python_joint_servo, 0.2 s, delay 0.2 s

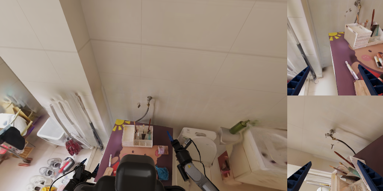R joints 15 -76 7 -130 54 16 91, 440 -249 257, 92 38 -14, 5 -44 -90, 101. L joints 54 12 26 -133 -68 -43 -8, 235 318 154, 93 -24 -29, -25 -97 2, 101. Camera -69 -50 1229, 68 2 -73, 6 -100 3
right.servo_j([0.270, -1.331, 0.125, -2.269, 0.937, 0.282, 1.586])
right.gripper.move(0.101)
left.servo_j([0.947, 0.205, 0.458, -2.325, -1.190, -0.744, -0.146])
left.gripper.move(0.101)

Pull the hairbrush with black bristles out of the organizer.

right.servo_j([0.025, -1.504, 0.351, -2.254, 0.762, 0.352, 1.429])
right.gripper.move(0.045)
left.servo_j([0.889, 0.246, 0.424, -2.336, -1.123, -0.685, -0.185])
left.gripper.move(0.047)
